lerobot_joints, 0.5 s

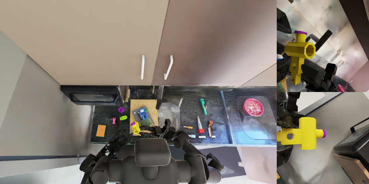R joints 7 -42 37 -114 -60 5 52, 232 42 241, 4 97 25, 81 12 -58, 36. L joints 64 26 14 -135 -27 -41 -6, 230 106 280, 70 -71 2, -48 -50 -72, 55. Camera 77 58 1347, 39 -1 -92, 0 -100 1
{"right_j1.pos": 7.2, "right_j2.pos": -42.0, "right_j3.pos": 36.5, "right_j4.pos": -113.7, "right_j5.pos": -59.8, "right_j6.pos": 4.8, "right_j7.pos": 51.9, "right_grip.pos": 38, "left_j1.pos": 63.8, "left_j2.pos": 26.2, "left_j3.pos": 13.6, "left_j4.pos": -135.0, "left_j5.pos": -27.0, "left_j6.pos": -41.1, "left_j7.pos": -6.1, "left_grip.pos": 58}

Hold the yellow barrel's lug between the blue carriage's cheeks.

{"right_j1.pos": 7.2, "right_j2.pos": -42.0, "right_j3.pos": 36.5, "right_j4.pos": -113.8, "right_j5.pos": -59.8, "right_j6.pos": 4.7, "right_j7.pos": 51.9, "right_grip.pos": 0, "left_j1.pos": 61.7, "left_j2.pos": 29.2, "left_j3.pos": 14.2, "left_j4.pos": -130.9, "left_j5.pos": -30.0, "left_j6.pos": -51.0, "left_j7.pos": -2.4, "left_grip.pos": 57}
